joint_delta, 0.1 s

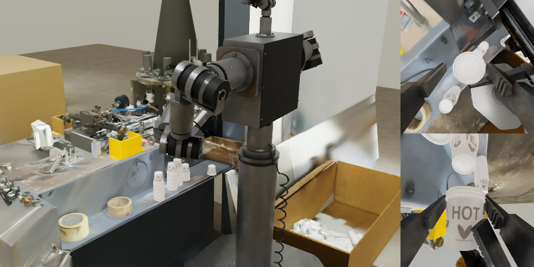R joints -24 108 110 41 -94 -19 -149, 413 52 188, 27 71 -65, -94 35 -1, 47. L joints -106 -105 151 -91 0 83 -13, 414 57 218, 32 -37 -87, -77 -64 0, 56. Camera -758 1444 939, 55 -76 -34, -81 -59 0

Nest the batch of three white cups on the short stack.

R500500500500500500500499 L499503501472496525500499
